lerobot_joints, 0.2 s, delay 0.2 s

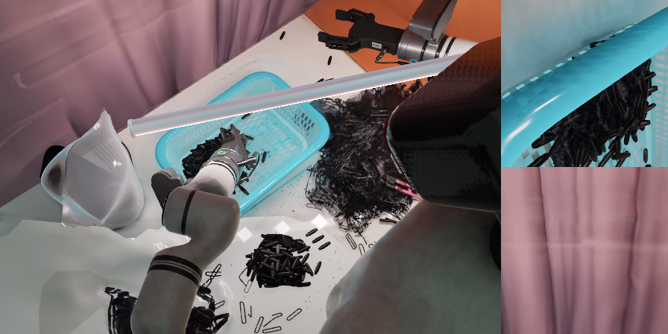R joints -12 120 -70 -74 -75 -47 80, 424 -317 147, 93 26 -26, 27 -96 -2, 62. L joints -32 -112 134 77 145 32 -301, 389 -49 58, 44 -57 -69, 76 -18 63, 4. Camera 68 206 789, 33 -28 -90, -66 -76 0
{"right_j1.pos": -12.1, "right_j2.pos": 120.3, "right_j3.pos": -70.3, "right_j4.pos": -73.5, "right_j5.pos": -75.3, "right_j6.pos": -46.6, "right_j7.pos": 80.0, "right_grip.pos": 100, "left_j1.pos": -31.6, "left_j2.pos": -111.7, "left_j3.pos": 133.9, "left_j4.pos": 77.1, "left_j5.pos": 145.0, "left_j6.pos": 31.6, "left_j7.pos": -301.0, "left_grip.pos": 7}

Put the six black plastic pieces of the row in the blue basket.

{"right_j1.pos": -12.1, "right_j2.pos": 120.3, "right_j3.pos": -70.3, "right_j4.pos": -73.5, "right_j5.pos": -75.3, "right_j6.pos": -46.6, "right_j7.pos": 80.0, "right_grip.pos": 100, "left_j1.pos": -33.5, "left_j2.pos": -112.9, "left_j3.pos": 135.4, "left_j4.pos": 70.6, "left_j5.pos": 141.7, "left_j6.pos": 26.6, "left_j7.pos": -298.6, "left_grip.pos": 0}
